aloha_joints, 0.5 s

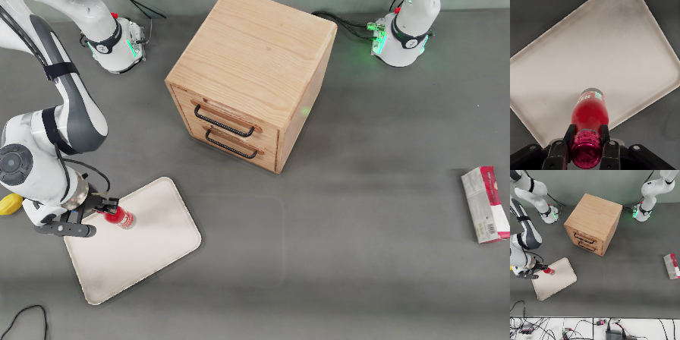R joints 7 23 4 -101 -3 124 19, 639 122 188, -1 1 -100, -9 -100 -1, 31. Camera 852 546 1055, -34 -3 -94, 2 100 -3
[0.127, 0.407, 0.069, -1.766, -0.050, 2.163, 0.333, 0.36]

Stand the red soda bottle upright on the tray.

[0.134, 0.479, 0.068, -1.679, -0.057, 2.148, 0.340, 0.00]
